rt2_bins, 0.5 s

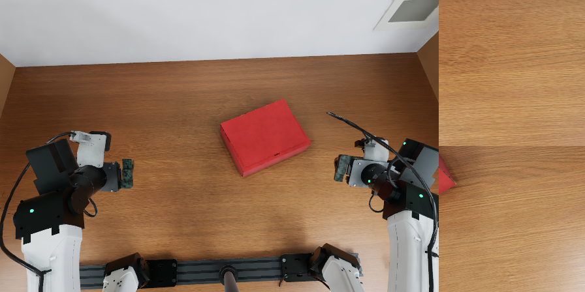R 251 -344 171, 57 -9 -82, -16 -99 0, 99. L 265 286 205, 58 -4 -81, -7 -100 0, 99. Camera 68 20 797, 37 -1 -93, -4 -100 -1

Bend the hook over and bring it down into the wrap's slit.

0 128 128 128 128 128 128 2 128 128 128 128 128 128 3
